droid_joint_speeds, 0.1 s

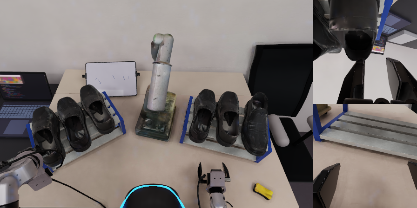R joints 13 -13 -13 -27 11 21 7, 274 -255 56, 97 -11 -22, -8 -99 15, 86. L joints -106 116 -73 7 46 -63 -49, 259 389 247, 62 41 -66, -53 85 3, 26. Camera 1 3 837, 61 -3 -79, -2 -100 2

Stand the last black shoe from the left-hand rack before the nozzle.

[0.00, 0.00, 0.00, 0.00, 0.00, 0.00, 0.00, 0.00, 0.01, -0.01, 0.02, 0.00, -0.06, -0.02, -0.06, 0.70]
